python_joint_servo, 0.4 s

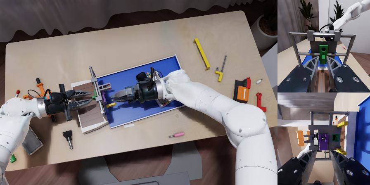R joints -26 -66 -20 -52 132 43 56, 440 67 142, -4 100 -1, 0 -1 -100, 38. L joints 28 -41 12 -51 -81 -32 -71, 465 173 125, 15 -96 -23, -99 -16 3, 18. Camera 172 15 999, 31 -4 -95, -14 -99 0
right.servo_j([-0.447, -1.152, -0.343, -0.901, 2.298, 0.752, 0.984])
right.gripper.move(0.038)
left.servo_j([0.492, -0.724, 0.203, -0.890, -1.414, -0.566, -1.233])
left.gripper.move(0.018)

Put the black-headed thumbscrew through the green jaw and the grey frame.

right.gripper.move(0.037)
left.servo_j([0.493, -0.711, 0.196, -0.874, -1.427, -0.570, -1.264])
